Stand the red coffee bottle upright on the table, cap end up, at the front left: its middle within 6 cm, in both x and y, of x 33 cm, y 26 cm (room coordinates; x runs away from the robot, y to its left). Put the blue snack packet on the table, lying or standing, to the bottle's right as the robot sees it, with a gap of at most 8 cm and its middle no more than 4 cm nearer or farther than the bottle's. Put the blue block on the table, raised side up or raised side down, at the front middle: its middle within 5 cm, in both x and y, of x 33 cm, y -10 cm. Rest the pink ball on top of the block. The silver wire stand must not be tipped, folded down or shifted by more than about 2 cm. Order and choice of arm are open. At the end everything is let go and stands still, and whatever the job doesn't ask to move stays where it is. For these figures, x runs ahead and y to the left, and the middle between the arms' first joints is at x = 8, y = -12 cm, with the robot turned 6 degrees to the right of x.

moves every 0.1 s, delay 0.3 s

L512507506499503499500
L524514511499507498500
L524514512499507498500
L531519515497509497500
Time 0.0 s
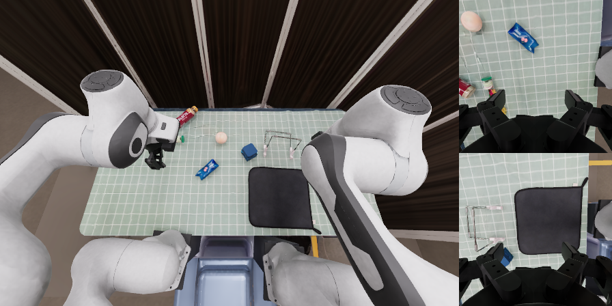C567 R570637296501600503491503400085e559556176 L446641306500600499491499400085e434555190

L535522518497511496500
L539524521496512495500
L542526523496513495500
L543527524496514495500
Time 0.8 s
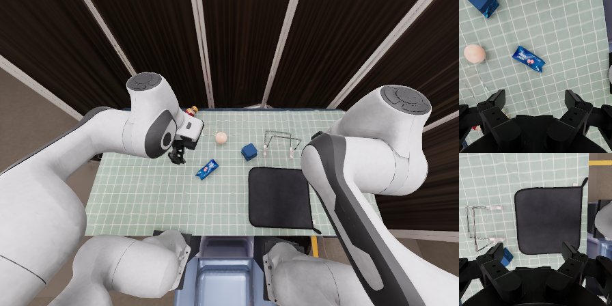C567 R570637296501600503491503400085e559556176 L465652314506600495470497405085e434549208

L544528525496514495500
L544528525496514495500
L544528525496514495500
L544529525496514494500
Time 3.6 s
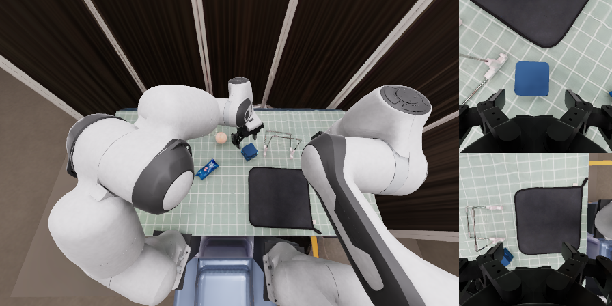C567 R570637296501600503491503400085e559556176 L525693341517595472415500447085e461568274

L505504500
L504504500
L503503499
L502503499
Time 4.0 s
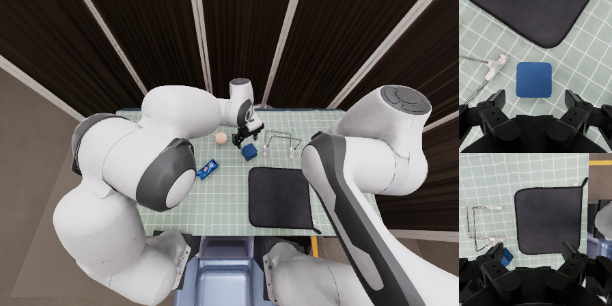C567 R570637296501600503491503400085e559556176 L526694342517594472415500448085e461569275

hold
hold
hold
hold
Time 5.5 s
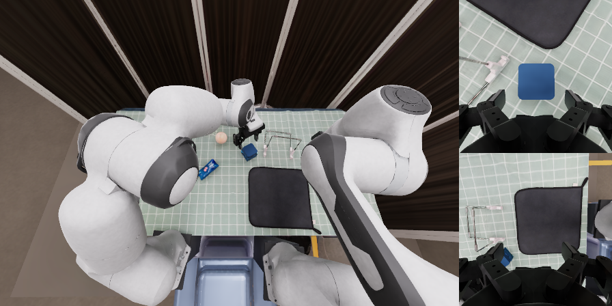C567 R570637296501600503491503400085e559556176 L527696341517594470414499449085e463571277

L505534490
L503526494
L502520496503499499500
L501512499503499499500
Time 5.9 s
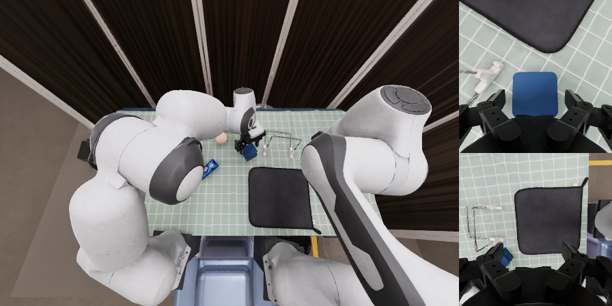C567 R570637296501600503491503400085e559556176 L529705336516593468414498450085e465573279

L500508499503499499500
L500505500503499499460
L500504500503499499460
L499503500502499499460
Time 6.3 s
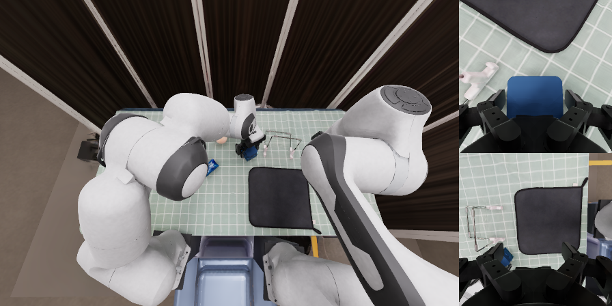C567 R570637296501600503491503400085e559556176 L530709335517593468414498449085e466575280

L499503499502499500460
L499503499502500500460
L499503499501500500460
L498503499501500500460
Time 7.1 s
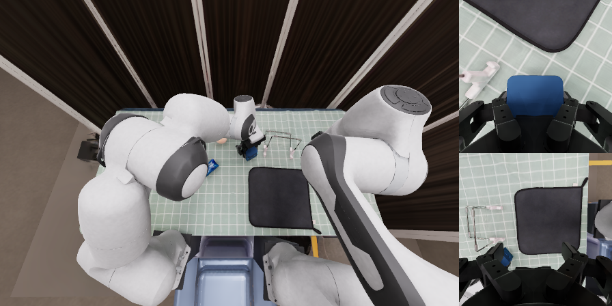C567 R570637296501600503491503400085e559556176 L530710335518594470414500449060e466575280

L498503499
L498494499
L498485499
L498473499
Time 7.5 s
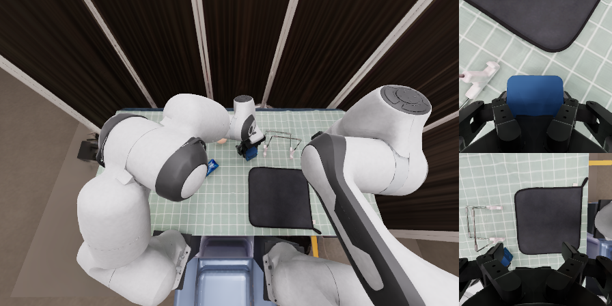C567 R570637296501600503491503400085e559556176 L530710335518594471414500449060e465574279

L498461499
L498464498
L496471496
L495481495
L494488494497499502490
L495492496497499501490
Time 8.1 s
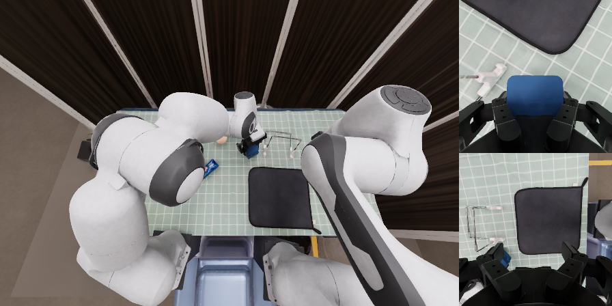C567 R570637296501600503491503400085e559556176 L531703337519594473414503449060e464572277

L496495498
L498497500
hold
hold
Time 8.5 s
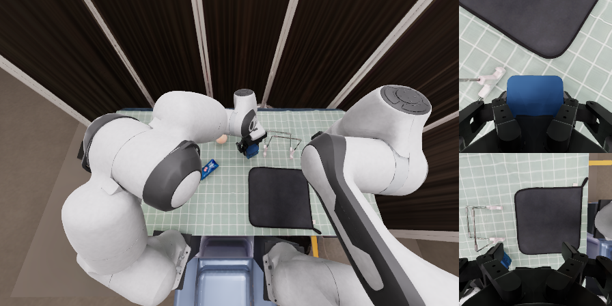C567 R570637296501600503491503400085e559556176 L530700335518594470414500449060e463570276

L502500500
hold
hold
hold
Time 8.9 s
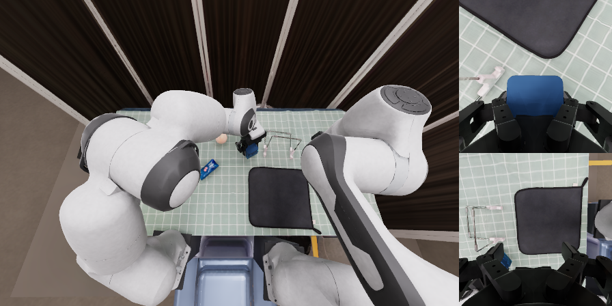C567 R570637296501600503491503400085e559556176 L529700335518594470414500449060e463570275

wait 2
L493500490
L485500479
L477500467
L472499461
L472498461
L471497460503501499490
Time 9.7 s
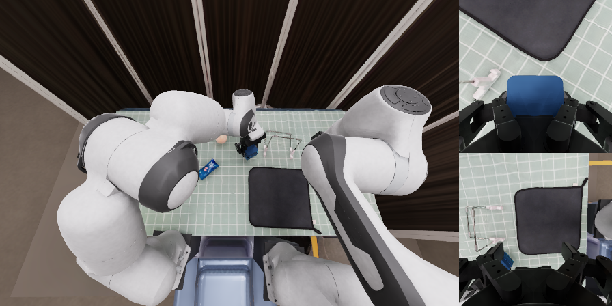C567 R570637296501600503491503400085e559556176 L527700331517593468414498449060e462568274

L470497459504501499490
L471497460504501498490
L470497460504501498490
L470497460504501498490
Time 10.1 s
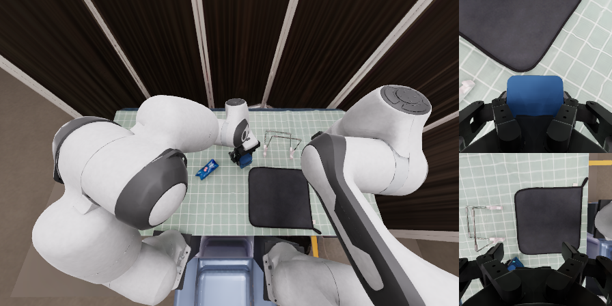C567 R570637296501600503491503400085e559556176 L519700319516593468415497448060e459562267

L470497463504501499490
L470498463504501499490
L470499463504501498490
L472500464504501498490
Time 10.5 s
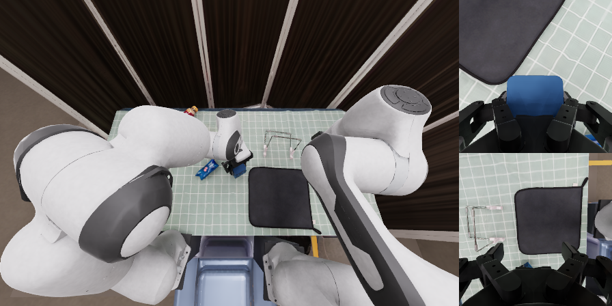C567 R570636296501600503491503400085e559556176 L511701306516593468415497448060e455557259

L473504466504501498490
L475506471504501499490
L479507476504501499490
L485505485504501499490
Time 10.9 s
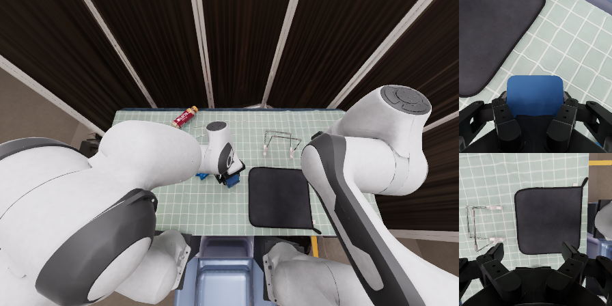C567 R570636296501600503491503400085e559556176 L503701295517593467415497448060e453553252

L490507492504501498490
L494509496504501498490
L495511498504501498490
L496511499503502499490
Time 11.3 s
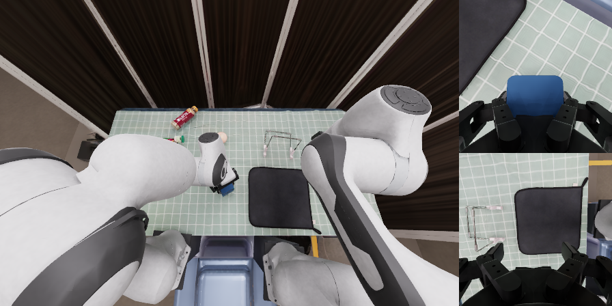C567 R570636296501600503491503400085e559556176 L498704287517593468415497448060e452552248

L497511500503502499490
L500512503503502499490
L501514504502501498490
L502515504
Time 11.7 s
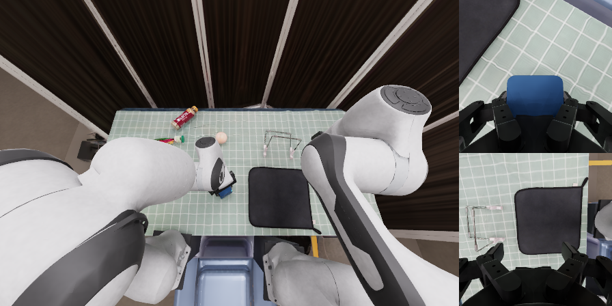C567 R570636296501600503491503400085e559556176 L496706285517594469415498448060e452552248

L502514505
L502512505
L503509506502502499525
L503507507502502499525
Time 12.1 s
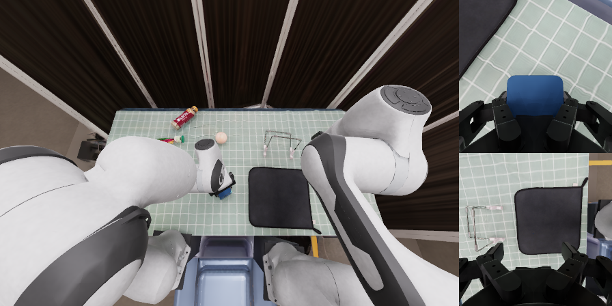C567 R570636296501600503491503400085e559556176 L495708284517594469415498447060e452552249

L504506507502502499525
L504505508502501499519
L504505506502501499511
L504504505
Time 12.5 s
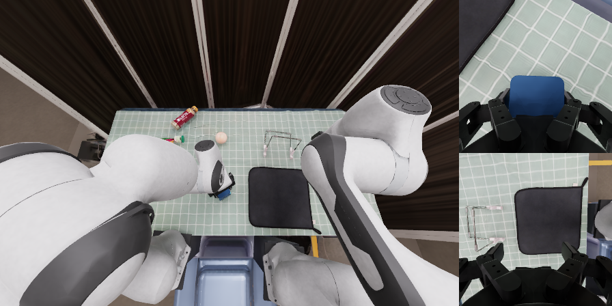C567 R570636296501600503491503400085e559556176 L495709284517594469415498448074e453553251

L503503503
L502501501
hold
hold
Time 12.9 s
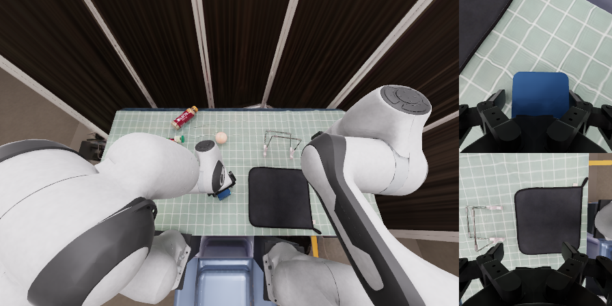C567 R570636296501600503491503400085e559556176 L496710286517594471414500449085e453553252

hold
hold
hold
hold
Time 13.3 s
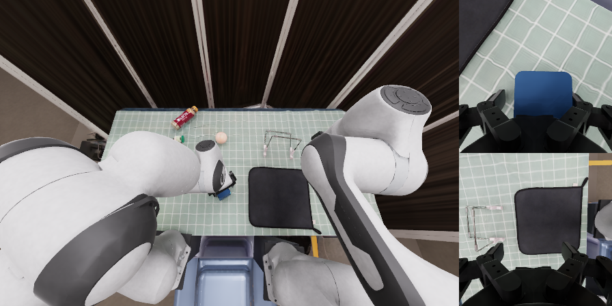C567 R570636296501600503491503400085e559556176 L496710286518594471414500449085e453553251

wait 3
L497483498
L494467497
L493446499500498501500
L490430500501495503500
L487435513503491505500
L484447524504487507500
L483462530503486508500
L485478536502485508500
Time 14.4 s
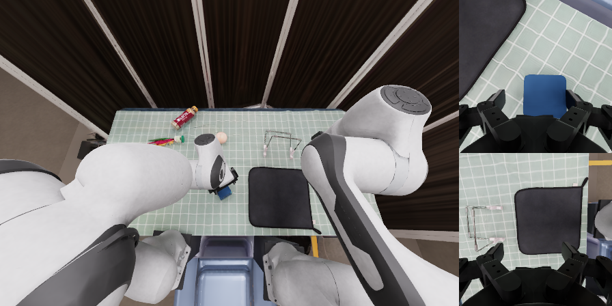C567 R570636296501600503491503400085e559556176 L498696289519594472416502446085e449550241

L489488542501485508500
L491495546500485507500
L493499535499489506500
L495503537499489506500
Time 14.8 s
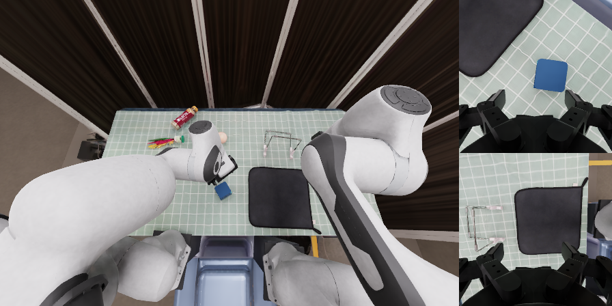C567 R570636296501600503491503400085e559556176 L495686300518597481424501435085e445548233

L495504540499488507500
L495503547500486507500
L496504539500489506500
L495504541501488506500
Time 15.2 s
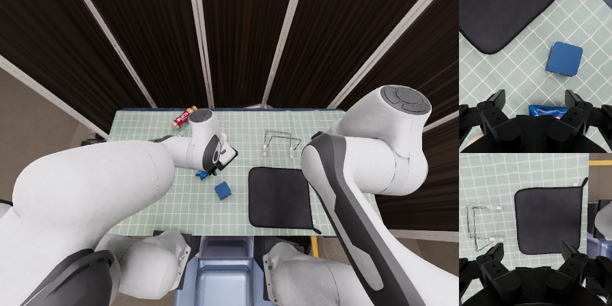C567 R570636296501600503491503400085e559556176 L495684309516598485431500428085e446548236

L495505544501487506500
L495504550502486507500
L495504540501489506500
L494505542502488506500
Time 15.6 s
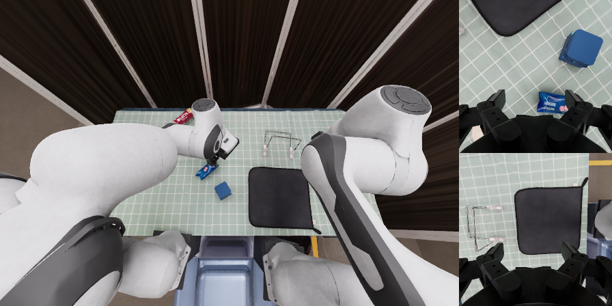C567 R570636296501600503491503400085e559556176 L495684321513598488440498420085e447550244

L493505545502487506500
L492504551502485507500
L493505540502489506500
L493507541501489506500
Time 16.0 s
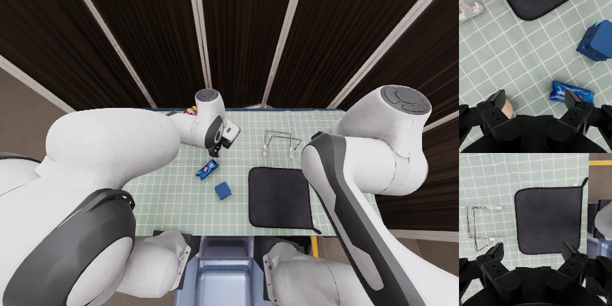C567 R570636296501600503491503400085e559556176 L494683333510599493450499414085e447552251

L493508539501488506500
L493508540501488506500
L493508537501489506500
L494507527500492506500
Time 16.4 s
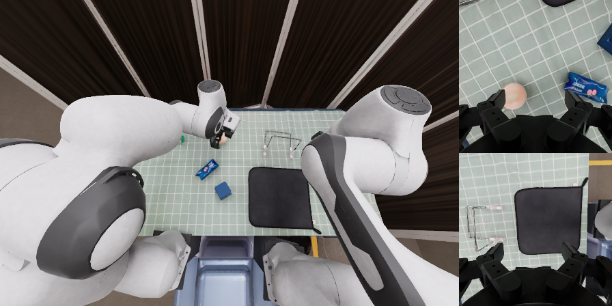C567 R570636296501600503491503400085e559556176 L493683344508600497460500409085e448554257

L495511519500493506500
L496514514499494505500
L495515511499495505500
L494515511500495505500
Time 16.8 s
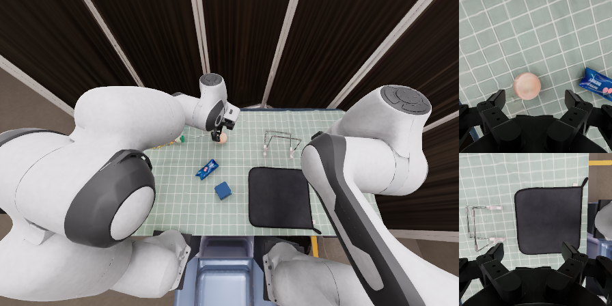C567 R570636296501600503491503400085e559556176 L493684353506600499467501406085e449557263

L494514511500496505500
L494513511501496505500
L495513511501496504500
L495513511501496504500
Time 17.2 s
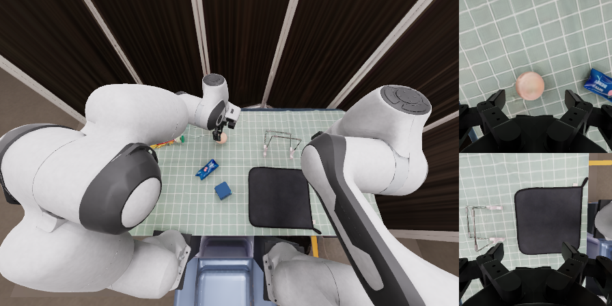C567 R570636296501600503491503400085e559556176 L493687355504600499470500404085e450559266

L495510510501496504500
L495508509501497504500
L495506508501498503500
L495504507501498503500
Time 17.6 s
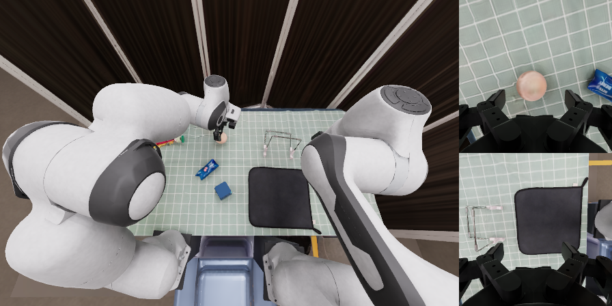C567 R570636296501600503491503400085e559556176 L493690356503600499473500404085e451560268

L494504506501498503500
L494504506501498503500
L496504505501499503500
L498503503
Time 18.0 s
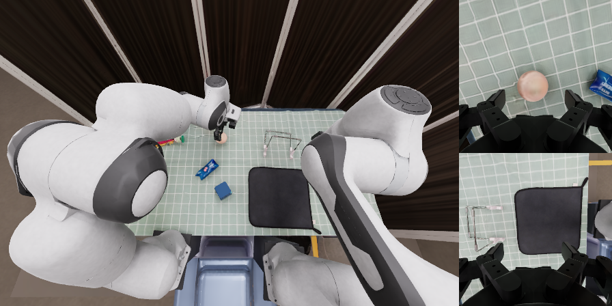C567 R570636296501600503491503400085e559556176 L493690356502600499473500404085e451561269

L500502502
hold
hold
hold
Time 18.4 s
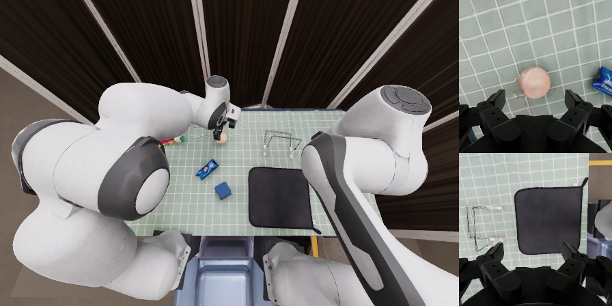C567 R570636296501600503491503400085e559556176 L492691358500600500474500403085e451561269

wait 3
L499511499
L499523499
L499536499
L499545498
L500544498
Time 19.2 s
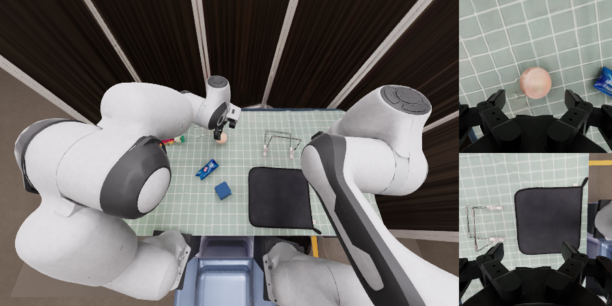C567 R570636296501600503491503400085e559556176 L492693358500600500474500403085e452563271

L500539498
L501529499
L501520501
L501511502
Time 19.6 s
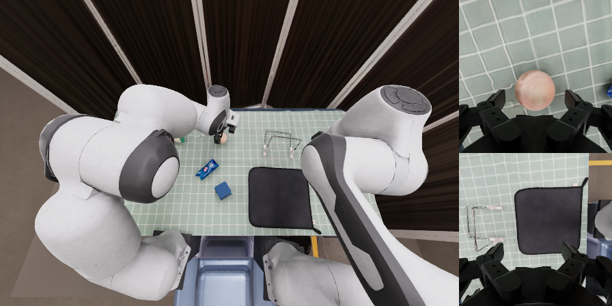C567 R570636296501600503491503400085e559556176 L491705358500600500474500403085e454567276

L501505503
L501502503
L501501502
L501501501500499500460
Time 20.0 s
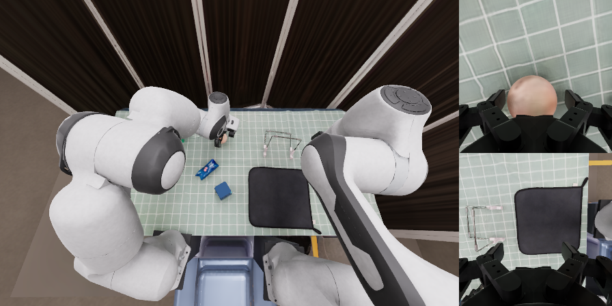C567 R570636296501600503491503400085e559556176 L491711357500600499474499403085e455570279

L500501501500499500460
L500501501500499500460
L500501501500500500460
L500501501500500500460
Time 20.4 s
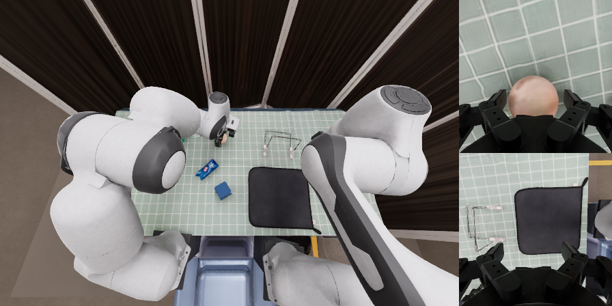C567 R570636296501600503491503400085e559556176 L491710357500600500474500403073e455570279

L500501500500500500460
L500501500500500500460
L500501500500500500460
L500501500500500500460
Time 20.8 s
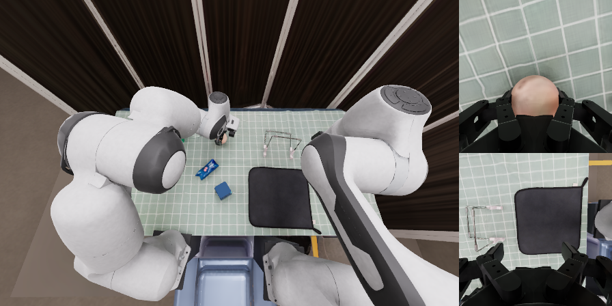C567 R570636296501600503491503400085e559556176 L491710358500600500475500403052e455570279

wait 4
L500489500
L500477500
L500461499
L499447497
L499436494
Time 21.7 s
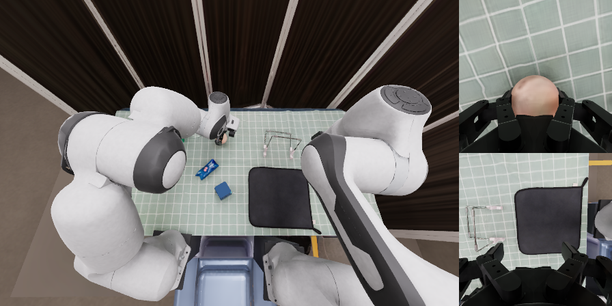C567 R570636296501600503491503400085e559556176 L492710358500600500475500403052e455569279

L499431491
L499446489
L499464487
L499481486497500499490
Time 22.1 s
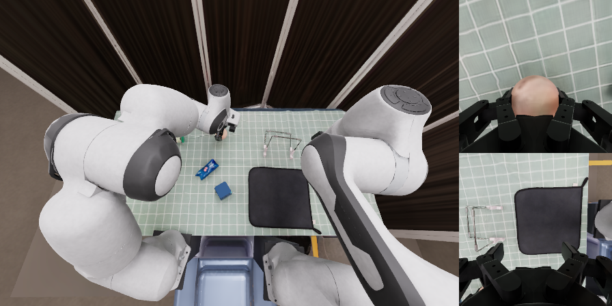C567 R570636296501600503491503400085e559556176 L492698361499600502475502403052e453566275

L499491486497500499490
L499494486496500498490
L498493488497501499490
L497492492
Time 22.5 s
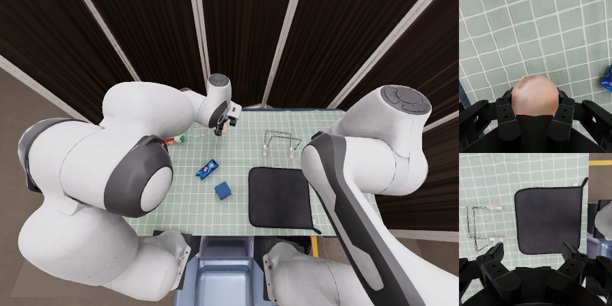C567 R570636296501600503491503400085e559556176 L492690361499600502475502403052e452562270

L496493495
L497495498
L498498499
hold
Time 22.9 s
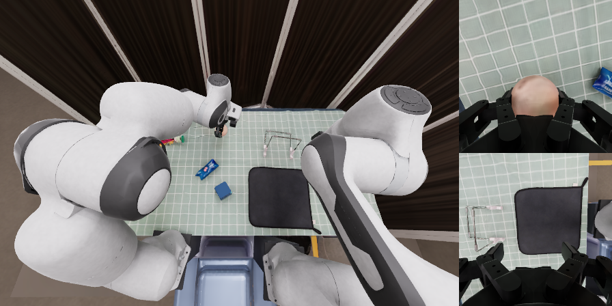C567 R570636296501600503491503400085e559556176 L492689358499600500475499403052e452561269

L501502501
L502502501
L502502502
L501502502
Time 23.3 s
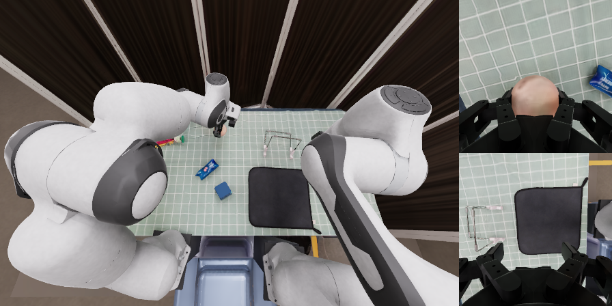C567 R570636296501600503491503400085e559556176 L491688357500600500474499403052e451560267

L501502502
L501502502
L501502502
L501502502
L501501488
L502500475
L503499460
L503496451
L502492449503498499490
L501490448503498499490
L500489447503498499490
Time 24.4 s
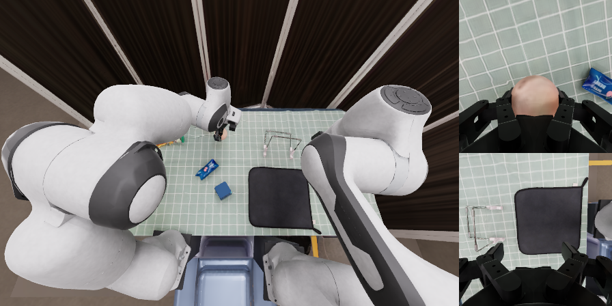C567 R570636296501600503491503400085e559556176 L492690350499600497473497404052e451559265

L499489448503498500490
L500490448504498500490
L500490447504498500490
L501490448504498499490
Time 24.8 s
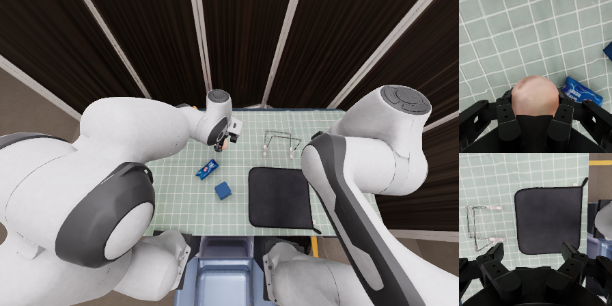C567 R570636296501600503491503400085e559556176 L493689335500600497473497404052e450554256

L500490448504498499490
L500490448504498499490
L500491450504498500490
L500492450504498500490
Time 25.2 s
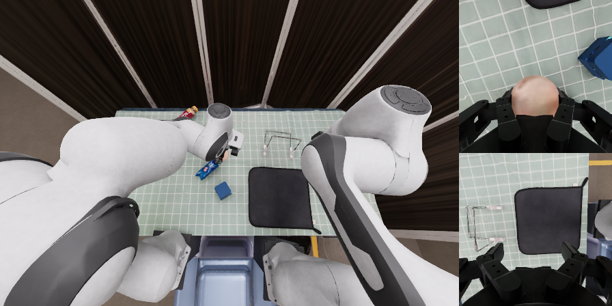C567 R570636296501600503491503400085e559556176 L494689321500600497473497404052e448551246

L500493449504498499490
L500493451504498499490
L499496454504498499490
L499498459504498499490
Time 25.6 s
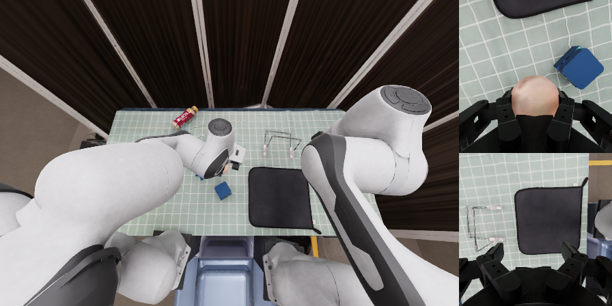C567 R570636296501600503491503400085e559556176 L495688306499600497473496404052e446548235

L500500465504498499490
L500500475504498499490
L500503482504498499490
L500505487504498498490
